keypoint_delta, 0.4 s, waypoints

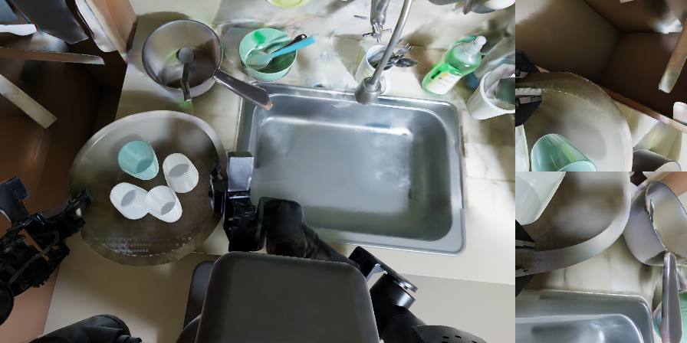R -73 789 211, -25 68 69, 96 26 9, 20. L -392 763 147, 2 74 67, 93 -26 25, 17. Camera 985, 2 96 27, 100 -2 0

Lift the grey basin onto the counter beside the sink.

R493508500521506502483494498 L495508500486504495518496505
